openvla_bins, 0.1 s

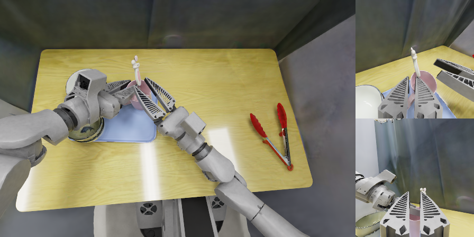R -102 -94 497, -67 -74 -4, 66 -62 43, 35. L -157 -111 577, 38 -46 80, 86 49 -13, 21. Camera 619, 8 -30 -95

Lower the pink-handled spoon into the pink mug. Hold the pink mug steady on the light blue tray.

135 135 124 128 128 128 76 127 128 122 128 128 128 50
